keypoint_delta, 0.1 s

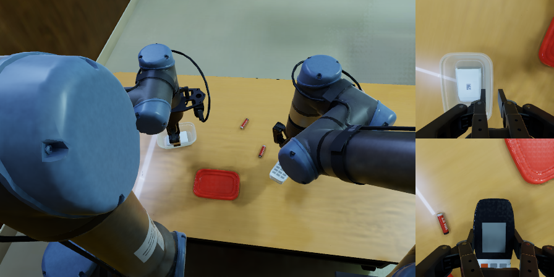R 191 698 438, 0 100 0, 78 0 -62, 53. L -141 704 515, 0 100 1, 18 1 -98, 20. Camera 760, -5 81 59, 100 7 0

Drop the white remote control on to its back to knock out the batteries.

R500522500531501475469501525 L500500500499500504501500496
